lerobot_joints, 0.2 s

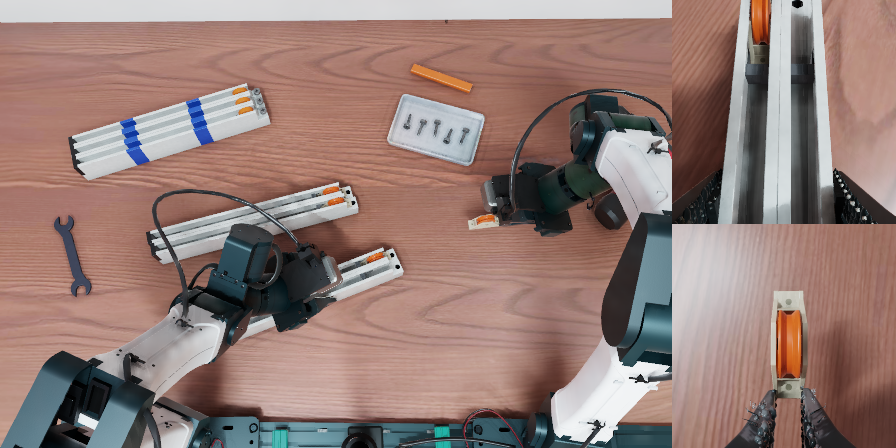R joints -7 112 77 -63 -28 -108, 331 -222 68, -5 48 -88, 99 13 1, 13. L joints -24 81 22 5 32 35, 229 65 41, 26 -66 -70, -93 -37 0, 42. Camera 21 10 900, 34 4 -94, 1 -100 -4
{"right_j1.pos": -7.4, "right_j2.pos": 111.8, "right_j3.pos": 77.1, "right_j4.pos": -63.3, "right_j5.pos": -28.0, "right_j6.pos": -108.0, "right_grip.pos": 13, "left_j1.pos": -23.5, "left_j2.pos": 81.1, "left_j3.pos": 22.2, "left_j4.pos": 4.6, "left_j5.pos": 31.8, "left_j6.pos": 35.2, "left_grip.pos": 43}

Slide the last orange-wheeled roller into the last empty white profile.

{"right_j1.pos": -2.3, "right_j2.pos": 109.8, "right_j3.pos": 75.8, "right_j4.pos": -64.7, "right_j5.pos": -29.5, "right_j6.pos": -107.9, "right_grip.pos": 0, "left_j1.pos": -23.5, "left_j2.pos": 81.1, "left_j3.pos": 22.2, "left_j4.pos": 4.6, "left_j5.pos": 31.8, "left_j6.pos": 35.2, "left_grip.pos": 0}
